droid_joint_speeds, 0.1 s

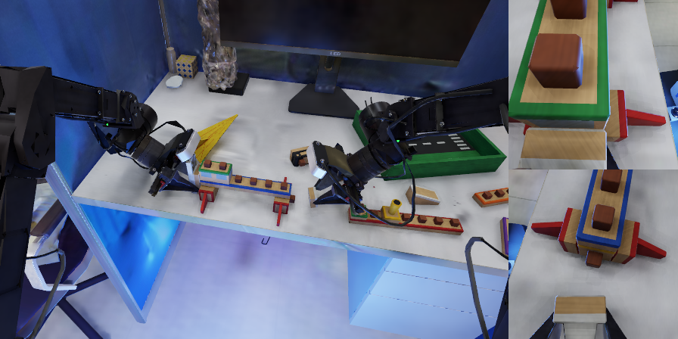R joints 7 114 74 -40 -38 -80, 368 -138 40, 2 64 -77, 100 2 4, 31. L joints -5 138 101 -56 50 96, 416 119 19, -15 -78 -61, -98 18 0, 31. Camera -57 8 536, 71 -2 -71, 0 -100 3

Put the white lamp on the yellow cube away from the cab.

[0.05, 0.10, 0.03, 0.13, -0.06, 0.20, 1.00, 0.00, 0.00, 0.00, 0.00, 0.00, 0.00, 1.00]
